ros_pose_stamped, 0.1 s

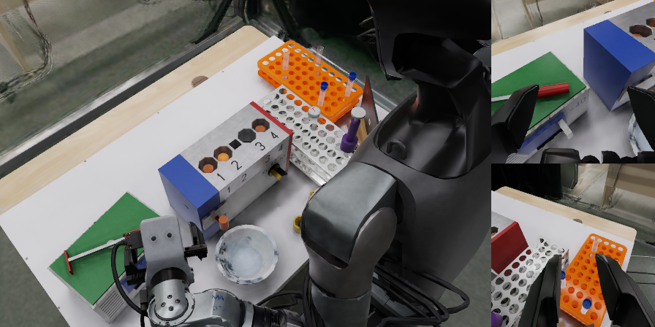R 259 -250 243, 79 49 -38, 52 -86 -2, 29. L 213 261 164, 80 -40 -44, -48 -88 -7, 82. Camera -75 345 773, 41 -36 -84, -66 -75 0
right_pose: {position: {x: 0.2593, y: -0.2499, z: 0.2434}, orientation: {x: -0.801, y: -0.217, z: -0.534, w: 0.159}}
right_gripper: {position: 0.0293}
left_pose: {position: {x: 0.2129, y: 0.2608, z: 0.1643}, orientation: {x: 0.817, y: -0.227, z: 0.520, w: 0.102}}
left_gripper: {position: 0.0818}

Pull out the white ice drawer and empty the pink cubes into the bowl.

right_pose: {position: {x: 0.2592, y: -0.2500, z: 0.2433}, orientation: {x: -0.802, y: -0.216, z: -0.534, w: 0.159}}
right_gripper: {position: 0.0298}
left_pose: {position: {x: 0.1951, y: 0.2098, z: 0.1383}, orientation: {x: 0.828, y: -0.310, z: 0.447, w: 0.139}}
